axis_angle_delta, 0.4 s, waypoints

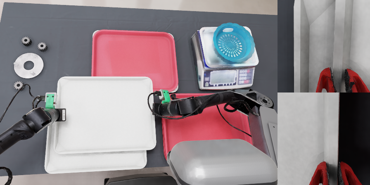R 345 4 94, 15 33 -93, -3 -94 -34, 7. L 356 441 93, 28 0 -96, -2 -100 0, 10. Camera 183 206 1010, 27 -14 -95, -7 -99 13

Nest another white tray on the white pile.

right position: -3.8 2.0 -0.4; rotation: 0.17 0.76 0.63 0.2; gripper: 0.0
left position: -3.8 2.2 -0.2; rotation: -0.11 0.83 0.55 0.1; gripper: 0.0
